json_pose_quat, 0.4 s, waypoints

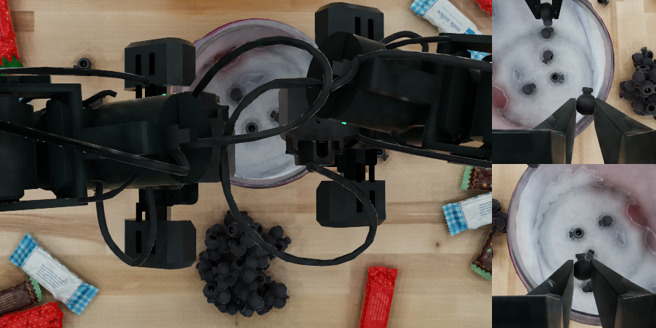R 50 -62 96, -1 50 -87, 100 0 -1, 12. L 19 32 109, 0 -51 -86, -100 0 1, 12. Camera 2 -1 713, 2 -1 -100, 0 -100 1
{"right": {"position": [0.050, -0.062, 0.096], "rotation": [0.186, -0.683, -0.683, -0.181], "gripper": 0.012}, "left": {"position": [0.019, 0.032, 0.109], "rotation": [0.190, 0.683, -0.681, 0.185], "gripper": 0.012}}

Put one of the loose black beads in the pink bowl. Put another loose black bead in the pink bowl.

{"right": {"position": [0.057, -0.056, 0.088], "rotation": [0.184, -0.682, -0.684, -0.182], "gripper": 0.000}, "left": {"position": [0.039, 0.025, 0.098], "rotation": [0.189, 0.683, -0.681, 0.185], "gripper": 0.000}}
